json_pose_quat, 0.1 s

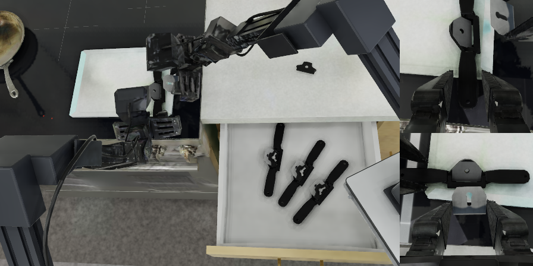R 484 -11 63, 35 50 -79, 91 -39 15, 44. L 443 61 33, 68 -29 -68, -39 -92 0, 35. Camera 2 3 850, 39 -2 -92, -42 -90 -16
{"right": {"position": [0.484, -0.011, 0.063], "rotation": [0.113, -0.777, -0.540, -0.304], "gripper": 0.044}, "left": {"position": [0.443, 0.061, 0.033], "rotation": [0.080, 0.898, -0.180, 0.394], "gripper": 0.035}}

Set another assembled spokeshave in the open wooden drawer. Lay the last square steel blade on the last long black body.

{"right": {"position": [0.491, 0.005, 0.059], "rotation": [0.113, -0.774, -0.543, -0.305], "gripper": 0.040}, "left": {"position": [0.442, 0.065, 0.025], "rotation": [0.076, 0.900, -0.178, 0.390], "gripper": 0.039}}
